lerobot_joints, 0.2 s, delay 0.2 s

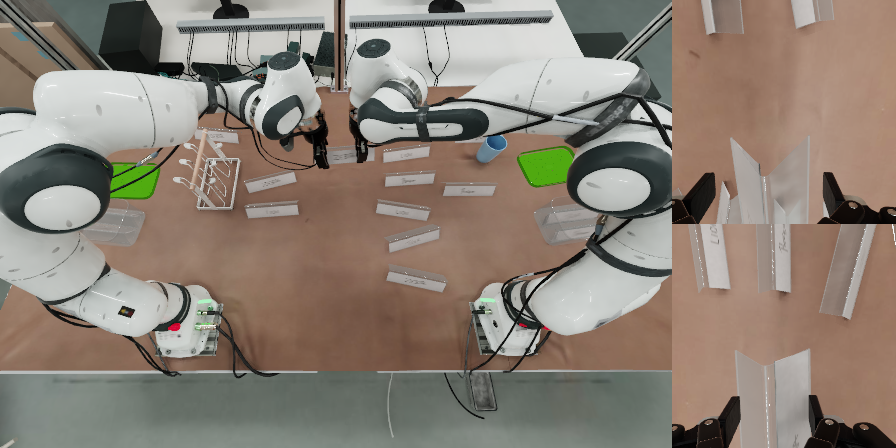R joints 21 27 28 -94 -13 118 140, 472 -50 209, -1 0 -100, -100 -6 1, 60. L joints -21 19 -25 -109 -1 135 -136, 461 59 206, 1 -20 -98, 100 5 0, 89. Camera -53 22 936, 35 1 -94, -1 -100 -1
{"right_j1.pos": 21.0, "right_j2.pos": 26.9, "right_j3.pos": 27.7, "right_j4.pos": -94.3, "right_j5.pos": -13.2, "right_j6.pos": 118.3, "right_j7.pos": 139.5, "right_grip.pos": 68, "left_j1.pos": -21.1, "left_j2.pos": 18.7, "left_j3.pos": -24.7, "left_j4.pos": -109.4, "left_j5.pos": -0.8, "left_j6.pos": 135.1, "left_j7.pos": -135.6, "left_grip.pos": 100}

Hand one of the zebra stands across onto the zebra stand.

{"right_j1.pos": 21.0, "right_j2.pos": 26.9, "right_j3.pos": 27.7, "right_j4.pos": -94.3, "right_j5.pos": -13.2, "right_j6.pos": 118.3, "right_j7.pos": 139.5, "right_grip.pos": 24, "left_j1.pos": -21.4, "left_j2.pos": 20.1, "left_j3.pos": -24.6, "left_j4.pos": -108.4, "left_j5.pos": -0.4, "left_j6.pos": 135.6, "left_j7.pos": -136.2, "left_grip.pos": 100}
